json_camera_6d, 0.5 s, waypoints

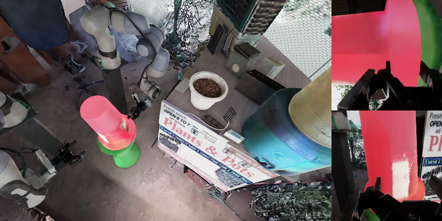R -495 205 902, 65 -59 48, 75 59 -30, 87. L -282 67 1198, -64 71 -28, 11 45 89, 54. Camera 1540, 10 -55 -83
{"right": {"position": [-0.495, 0.205, 0.902], "rotation": [0.103, -0.555, -0.825, 0.753, 0.586, -0.300], "gripper": 0.087}, "left": {"position": [-0.282, 0.067, 1.198], "rotation": [-0.760, -0.535, 0.369, 0.112, 0.451, 0.886], "gripper": 0.054}}

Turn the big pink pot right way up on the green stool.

{"right": {"position": [-0.569, 0.262, 0.848], "rotation": [0.102, -0.557, -0.824, 0.745, 0.592, -0.307], "gripper": 0.088}, "left": {"position": [-0.290, 0.051, 1.150], "rotation": [-0.756, -0.564, 0.331, 0.181, 0.305, 0.935], "gripper": 0.014}}
